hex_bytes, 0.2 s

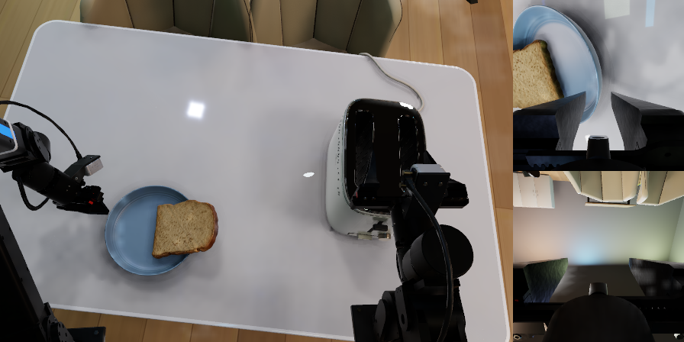R 260 575 273, 0 6 100, -100 3 -1, 84. L -302 880 274, 48 87 -14, -83 50 25, 31. Camera 940, 5 92 39, 100 -5 0

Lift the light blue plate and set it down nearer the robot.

8008008008008008000007FD800821800800800A31
